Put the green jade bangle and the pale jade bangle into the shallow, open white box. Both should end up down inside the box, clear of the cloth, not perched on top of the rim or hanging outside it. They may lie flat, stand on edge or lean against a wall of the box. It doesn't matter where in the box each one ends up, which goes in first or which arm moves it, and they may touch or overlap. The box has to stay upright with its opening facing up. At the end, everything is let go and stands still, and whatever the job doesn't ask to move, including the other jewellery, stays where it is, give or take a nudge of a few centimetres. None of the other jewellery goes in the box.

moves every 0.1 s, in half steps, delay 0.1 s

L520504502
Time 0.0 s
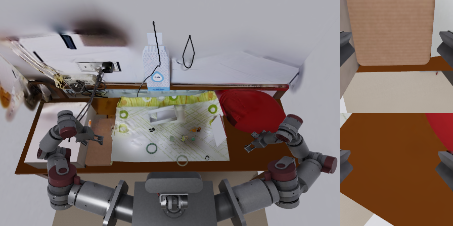C561 R616787360498595531575481563082e664744322 L386786355503600501600496501080e347740328

R504500501 L537506506504500501500
R504500501 L576512509509500502500e528488531
L603518511511500503500e545484545
L620520516514500504491
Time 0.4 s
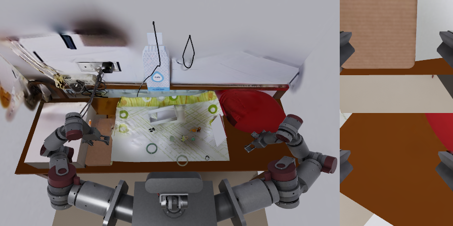C561 R616787360498595531575481564082e664744322 L397789356503600503600497504080e352740332

L630520517515502502491
L639520517517502501487
L638520515520500502491e616498547
L638520515520502502489e620494537
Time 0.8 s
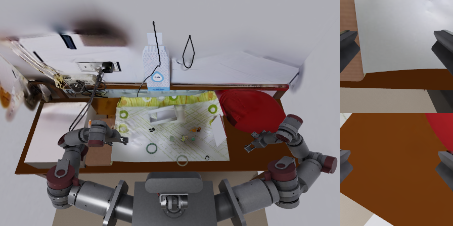C561 R616787360498595531575481563082e664744322 L427795359501599515600498506069e375741343

L637520517520502502492
L640520514520500502490
L639518512520500502493
L631516511515502502495
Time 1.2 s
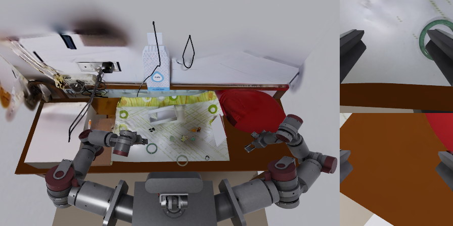C561 R616787360498595531575481563082e664744322 L455800362498596527600500508059e399740347

L624516511513502500500
L593510510510500499500
L564504506506502500500
L530500503
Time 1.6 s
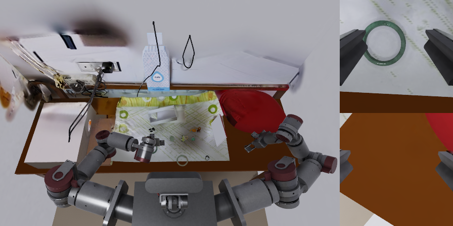C561 R616787360498595531575481563082e664744322 L474804363498595532600500508059e416739345

L509496503
L501496504
L501496504
L499496504
L499496504
L499496502
L499496502
L499496504
L501496504
L501496504
L499496504
L499496504
L499512498502500499482
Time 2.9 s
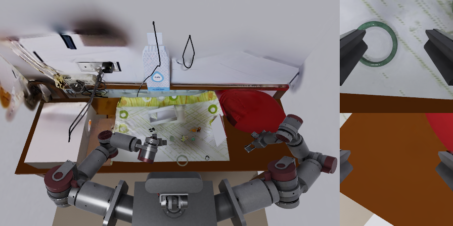C561 R616787360498595531575481563082e664744322 L476804363498595532600500508059e418739344

L498528494502500501482
L496550493502500501477
L498562494502500499487
L497552497500500500491
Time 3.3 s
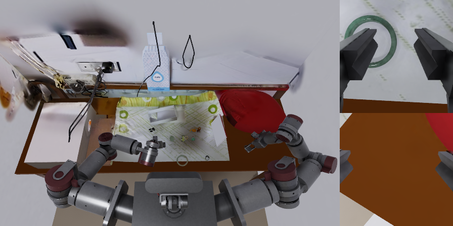C561 R616787360498595531575481563082e664744322 L476811362498594534600500507036e418742343

L496536501
L499514502502500501468
L499502502502500501468
L501496504502502499480e498492507
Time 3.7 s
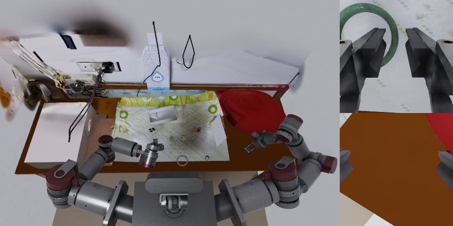C561 R616787360498595531575481563082e664744322 L475818362497594533600500508009e416745342

L499496504502502499492e498492507
L499496504502500499492
L499496504502500499492
L499498502
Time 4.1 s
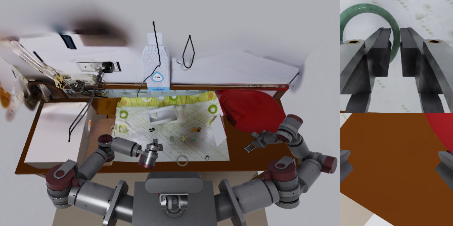C561 R616787360498595531575481563082e664744322 L476818362498594534600500507009e416744342

L499498502
L501496504
L501496504
L501496504
L499496504
L499496502
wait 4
L501480502
L501460502
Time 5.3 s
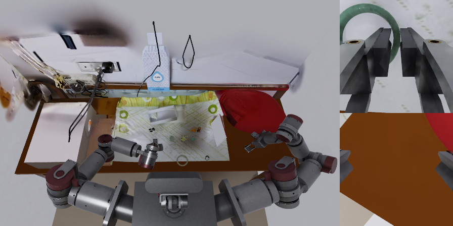C561 R616787360498595531575481563082e664744322 L475817362498594534600500507009e416743343

L503440516
L506428527
L512432559
L513440586506500498492
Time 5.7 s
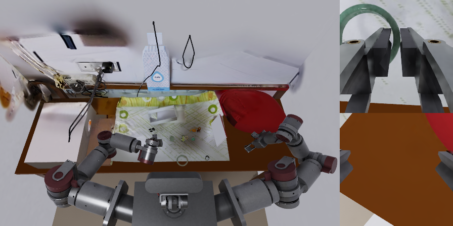C561 R616787360498595531575481563082e664744322 L476804368497594534600500507009e417737346

L514454611509498495492
L515466627509500495492
L512472624507498496492
L513476613507498494492
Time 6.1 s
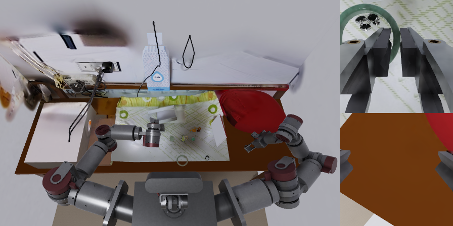C561 R616787360498595531575481563082e664744322 L479798388500592538600498506009e417729348

L510482583505500496492
L507488557
L506494527
L502496508
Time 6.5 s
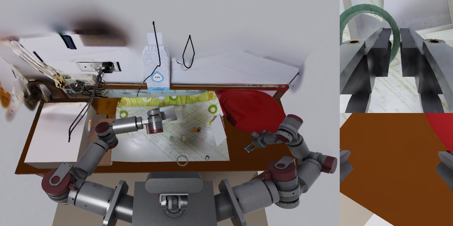C561 R616787360498595531575481563082e664744322 L480795404502591540600495507009e419724349

hold
hold
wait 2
L500506515
L501512531500498500492
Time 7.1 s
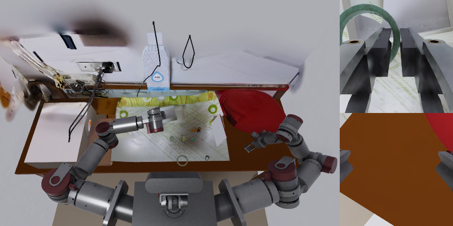C561 R616787360498595531575481563082e664744322 L481795406502591540600495507009e420724349

L499518546499494498492
L502522556499494498492
L502536543
L504548526
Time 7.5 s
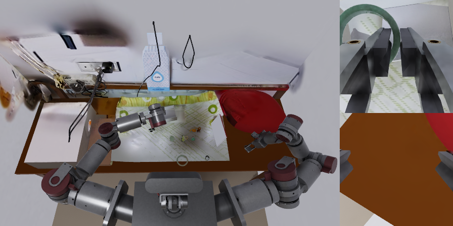C561 R616787360498595531575481563082e664744322 L480799415501591541599494510009e424724348

L501562510
L500570500
L501558496
L499540498
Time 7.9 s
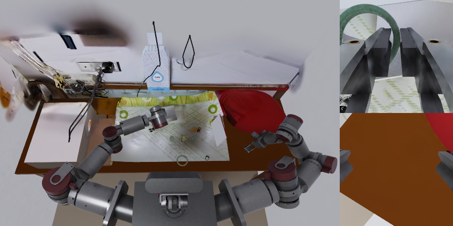C561 R616787360498595531575481563082e664744322 L481811417502591540599494510009e427728345

L499520498500498500514e504498499
L502504499500498500514e501490502
L500500500501500502512
hold
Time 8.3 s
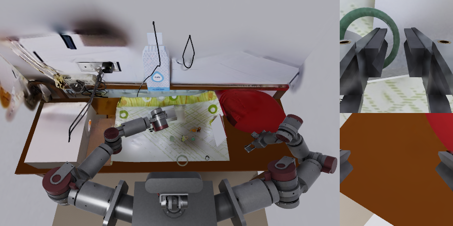C561 R616787360498595531575481563082e664744322 L481815417501592540599494511018e428729344

hold
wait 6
L500480500
L500458500
L509444483500502500500
